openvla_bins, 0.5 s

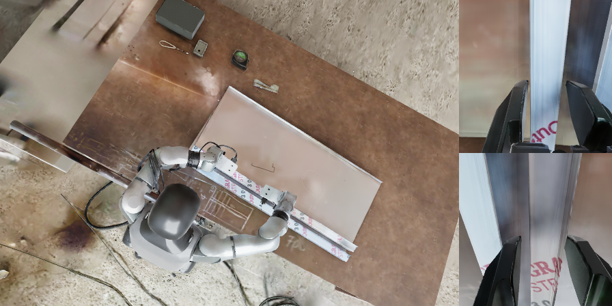R 202 200 1349, -4 19 98, 52 -83 18, 33. L -57 39 1347, -2 21 98, -53 83 -18, 33. Camera 1363, 17 -22 -96

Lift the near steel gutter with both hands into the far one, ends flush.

131 125 107 129 128 128 150 131 126 107 129 128 128 151
